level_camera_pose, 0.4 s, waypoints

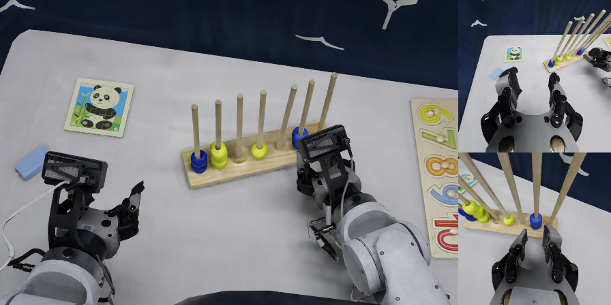R 134 937 411, -34 42 84, 93 0 38, 32. L -158 786 295, 16 47 87, 98 0 -18, 58. Camera 988, 0 92 40, 100 0 0
R534734353466542584593500538032 L460696324516547587598500482058

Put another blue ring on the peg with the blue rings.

R531736361466542584593500538031
